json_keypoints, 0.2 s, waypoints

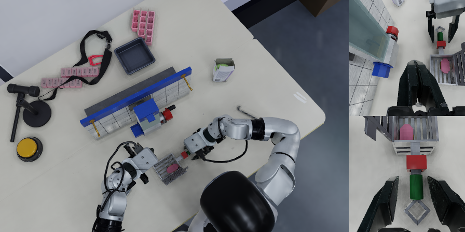R 218 -54 33, 2 65 -76, 100 -5 -1, 39. L 276 54 149, 20 -78 -59, -96 -5 -26, 0. Camera 80 115 1139, 23 -17 -96, -59 -81 0
{"right": {"points": [215.6, -132.0, 124.9, 188.6, -52.9, 33.9, 247.7, -55.8, 33.1]}, "left": {"points": [252.2, 147.9, 220.3, 266.2, 53.8, 146.4, 285.5, 54.7, 151.6]}}

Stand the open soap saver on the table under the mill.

{"right": {"points": [215.9, -131.4, 124.4, 189.5, -52.7, 32.7, 249.5, -55.7, 32.6]}, "left": {"points": [254.4, 158.0, 233.6, 292.4, 48.5, 201.0, 309.4, 53.5, 210.3]}}
